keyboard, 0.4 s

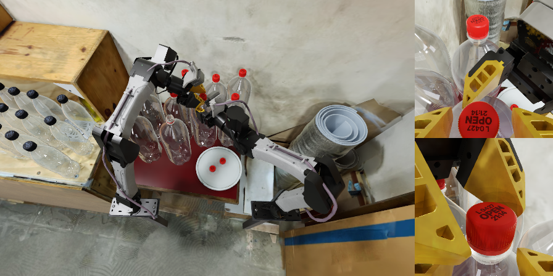R -7 605 486, -63 9 77, 77 -7 64, 49. L -13 568 493, 86 51 -4, -2 -4 -100, 48. Camera 913, 1 87 49, 100 -1 0

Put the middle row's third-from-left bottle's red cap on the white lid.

R> x1 L> s1 x1
